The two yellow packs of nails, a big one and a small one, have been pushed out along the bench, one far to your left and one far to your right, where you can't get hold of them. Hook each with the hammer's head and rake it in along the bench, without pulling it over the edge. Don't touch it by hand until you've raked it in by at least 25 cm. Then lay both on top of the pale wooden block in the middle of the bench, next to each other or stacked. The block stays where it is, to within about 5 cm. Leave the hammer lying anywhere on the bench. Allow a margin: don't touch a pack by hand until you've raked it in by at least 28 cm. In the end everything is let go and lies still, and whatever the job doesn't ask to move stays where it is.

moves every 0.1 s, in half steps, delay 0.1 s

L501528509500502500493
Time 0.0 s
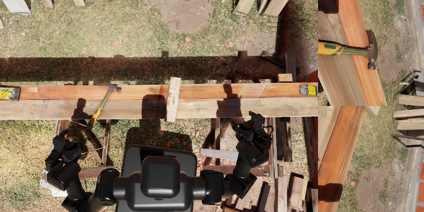C579 R610823307467558575592502539105e605838213 L397823283533558575592500460105e407837188

L500556519502504499492
L504592528501504497481
L503610534501506497485
L509618535501508494478
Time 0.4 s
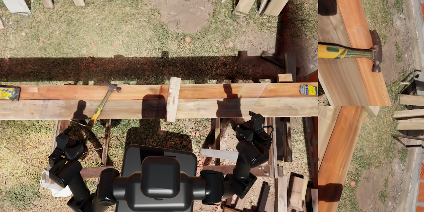C579 R610823307467558575592502539105e605838213 L396835287534556575591501458091e414840187

L506620534501506494485
L505602530501506497483e514502488
L505584523499506498490e498494489
L504546509499504498494
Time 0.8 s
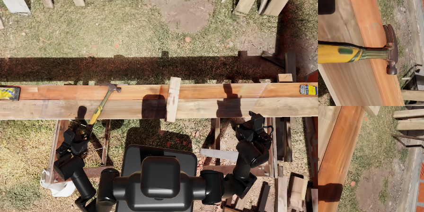C579 R610823307467558575592502539105e605838213 L397855294538554575589501454069e421843185

L504518502
hold
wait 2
L505512504
L507522507
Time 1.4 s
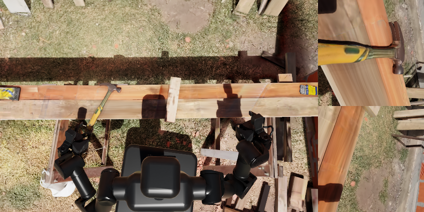C579 R610823307467558575592502539105e605838213 L397860295539554574588500453065e420843184

L507530507500498500500
L505534508e495494492
L504534507499498498493e488490489
L504534502497500499493
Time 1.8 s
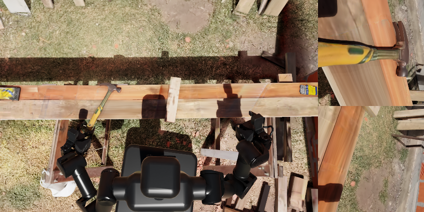C579 R610823307467558575592502539105e605838213 L398865297538554575589500454065e421843184

L503518501498502501460
L500506500498502501460
L497502499498500501460
L499502498500500500461
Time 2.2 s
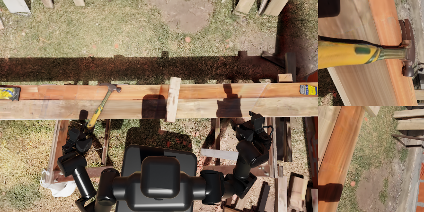C579 R610823307467558575592502539105e605838213 L399868297539554575589500454041e420842183

L499500498500500500461
L499500498500500500461
L499496498498500501490
L499490498497500502490
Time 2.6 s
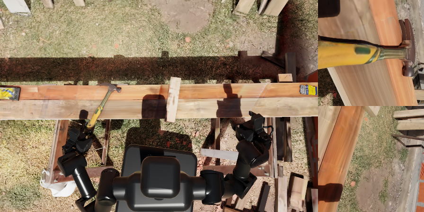C579 R610823307467558575592502539105e605838213 L399868297539554574589500454041e420842183

L500490500
L498494501e487490494
Le487492494
hold
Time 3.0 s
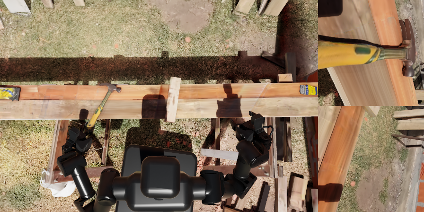C579 R610823307467558575592502539105e605838213 L399867297538556574589500454041e419841183

hold
L497498492500492500490
L496498483500486500490
L494496476500478500490
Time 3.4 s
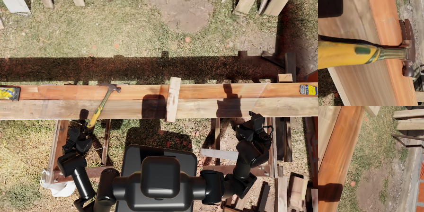C579 R610823307467558575592502539105e605838213 L399867296537556575590499456041e420841181

L492496474501474502490e531490460
L491496472499470503490e534486457
L492498469498468501490
L491498472500466500490
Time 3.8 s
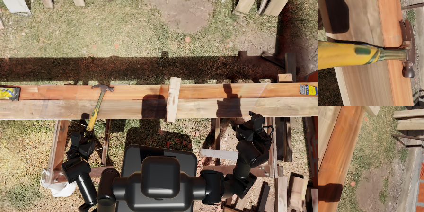C579 R610823307467558575592502539105e605838213 L398867291521556580597500474041e427839175

L488496474501464502490e550490470
L489496479501462502490e542488473
L491498479500464500490
L492498488502464499490
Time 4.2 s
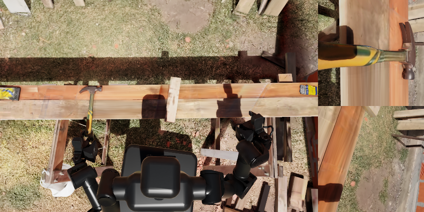C579 R610823307467558575592502539105e605838213 L395867286499556583600500501041e437838169

L491498489500464500490
L488498493500466500490
L489498498500468500490
L485498503500466500490
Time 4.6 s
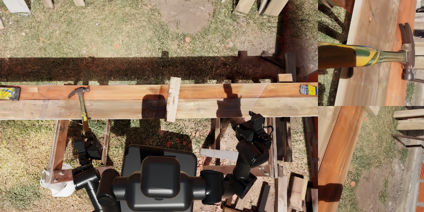C579 R610823307467558575592502539105e605838213 L392867285478556580596500527041e440836167

L484498505500466500490
L482498509502466499490e494516520
L481496515502466499490e494522528
L477496520500466500490
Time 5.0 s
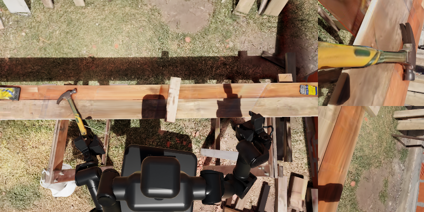C579 R610823307467558575592502539105e605838213 L389867285458556571586500551041e440839170

L476496523502466499490
L474496526504464499490e497532554
L471498529503464501490e494532561
L469498532502464499490
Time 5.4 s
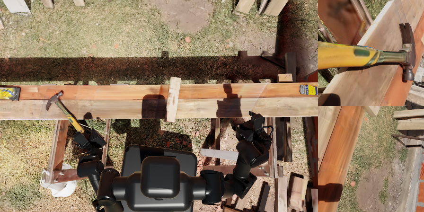C579 R610823307467558575592502539105e605838213 L383867288441556558570501571041e440845180

L466496536502464499490
L461496540502462499490e496530589
L458498542502462499490e487522590
L455498544503462501490
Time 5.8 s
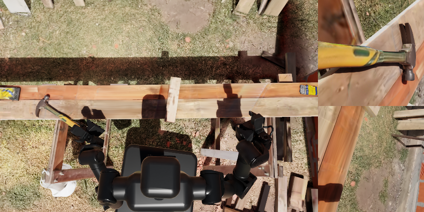C579 R610823307467558575592502539105e605838213 L375867294427556540548501587041e441852197

L456496546503464501490
L461496540502468499490
L467498534502474499490e466498561
L482498519502486499490e466496525
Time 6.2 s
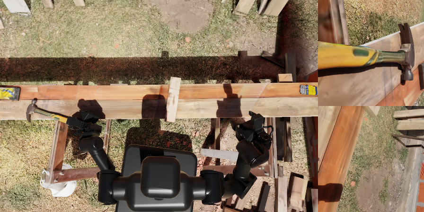C579 R610823307467558575592502539105e605838213 L367867302420556521526500597041e440854213

L491498508
L501500504
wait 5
L486498500
L469498501
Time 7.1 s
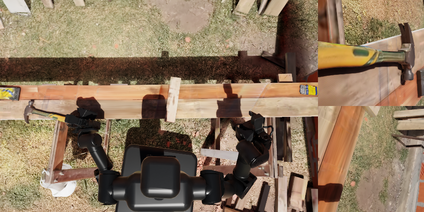C579 R610823307467558575592502539105e605838213 L364867303419556518522500598041e435853216

L448498498
L436496494e446488497
L425496491e439486494
L420498488
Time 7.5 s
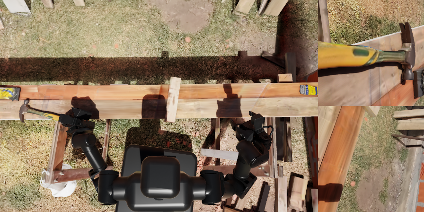C579 R610823307467558575592502539105e605838213 L355866304420556520523499597041e428852217

L416500488
L412498490
L408498491
L406498492
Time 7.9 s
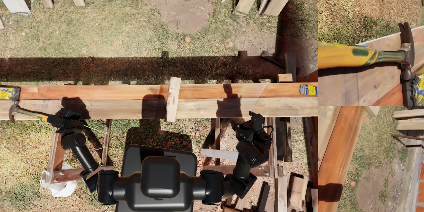C579 R610823307467558575592502539105e605838213 L339866304420556520523499597041e418849218

L405498493
L406500492
L406500492
L406498492
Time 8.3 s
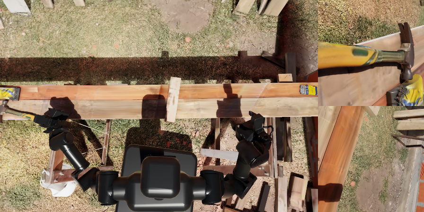C579 R610823307467558575592502539105e605838213 L321866304420556520524499597041e409844222

L414498492
L421498492
L435498488498504501490
L445498486498510501490
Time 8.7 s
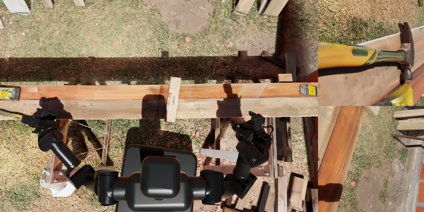C579 R610823307467558575592502539105e605838213 L305866303420556520524499597041e400837225

L453500478498518501490e473480477
L454502473498524501490e473478465
L451502470498528501490
L449500469498532501490
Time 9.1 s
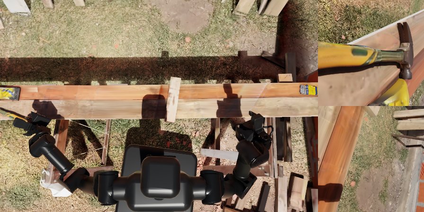C579 R610823307467558575592502539105e605838213 L296866301424556533539499592041e394832220

L444500469498532501490
L443502471498530501490
L445502478497524502490
L452504486497520502490
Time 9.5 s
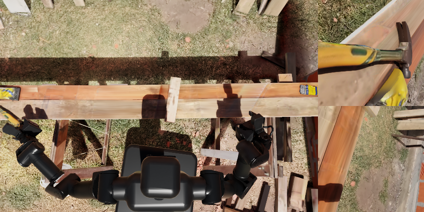C579 R610823307467558575592502539105e605838213 L286865297434555550559499580041e385823215

L463504495497516499490
L472504501497512499490
L480504506498508501490
L487504506
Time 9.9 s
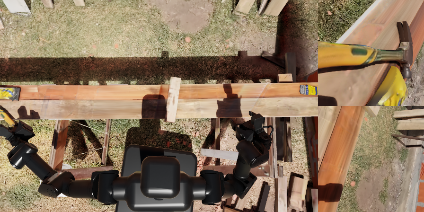C579 R610823307467558575592502539105e605838213 L279866297440556557568499573041e381816218

L493502504
hold
hold
hold
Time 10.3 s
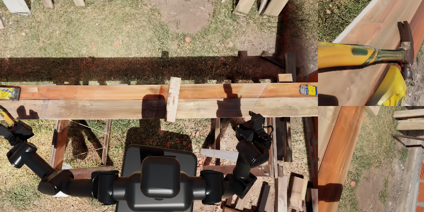C579 R610823307467558575592502539105e605838213 L278866298440556557569499573041e380814220

hold
L509498499
L519498500
L535500503
L547502505
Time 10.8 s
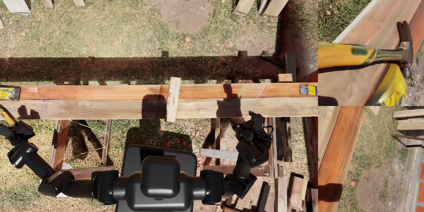C579 R610823307467558575592502539105e605838213 L281866298439556557568501573041e381816217

L558502508
L563502509
L569502510
L571500511
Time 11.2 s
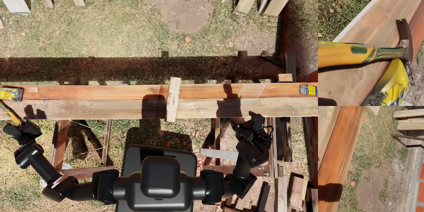C579 R610823307467558575592502539105e605838213 L291866299439556556568501573041e385822211

L578500509
L584500507
L590502506
L594502505
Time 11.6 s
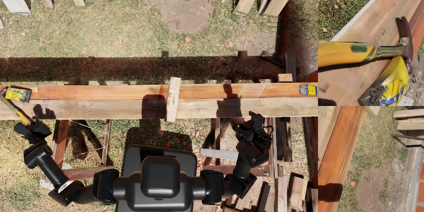C579 R610823307467558575592502539105e605838213 L305866300438556556568501574041e392829204

L597502506e552544481
L597500506e554544484
L595498507
L595498507
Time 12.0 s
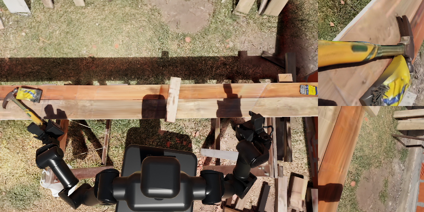C579 R610823307467558575592502539105e605838213 L322866299438556556568501574041e401837200

L597500506
L600502507501506497490
L600504507501506497490
L600504507e557528489
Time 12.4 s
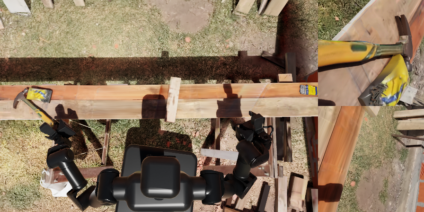C579 R610823307467558575592502539105e605838213 L339866300438555556568501574041e410842197

L601504505e558524491
L601502508
L598502508
L597504506
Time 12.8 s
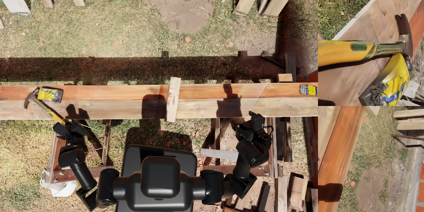C579 R610823307467558575592502539105e605838213 L357866300438555556568501573041e420847195

L582504504
L567504504e505494475
L540504503e490490478
L523506502
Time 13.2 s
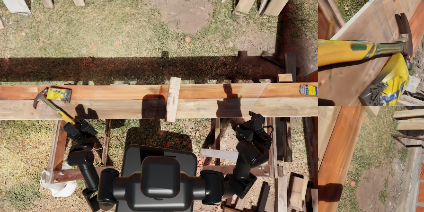C579 R610823307467558575592502539105e605838213 L370866300439555557568501573041e426848192

L513504501
L511504502
L511504502
L511504502
L511504502
L508504502
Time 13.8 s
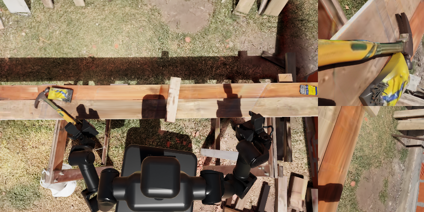C579 R610823307467558575592502539105e605838213 L371866300439555557569501573041e425847191

L506502501
hold
hold
hold
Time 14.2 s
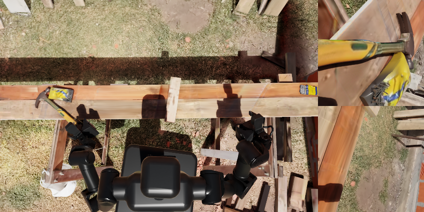C579 R610823307467558575592502539105e605838213 L372866300440556557569500572041e424847191

hold
L497500499
L493498500
L482496498
L469494496e461482487
L455494489e455476482
L442496481
